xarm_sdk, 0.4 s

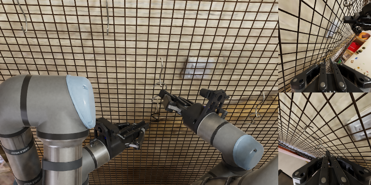R 470 -101 1283, 70 60 -37, 25 -70 -67, 4. L 430 -48 1130, 57 -76 -30, -64 -64 42, 17. Camera 9 10 2234, 44 -4 -90, -2 -100 3
right.set_servo_cartesian([469.5, -101.1, 1282.5, -119.0, -40.1, -29.7])
right.set_gripper_position(38)
left.set_servo_cartesian([430.2, -47.6, 1129.8, 126.0, -59.1, 4.8])
left.set_gripper_position(164)

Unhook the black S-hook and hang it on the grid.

right.set_servo_cartesian([469.1, -101.3, 1282.4, -119.0, -40.1, -29.7])
right.set_gripper_position(0)
left.set_servo_cartesian([443.5, -60.8, 1127.3, 126.1, -59.1, 8.8])
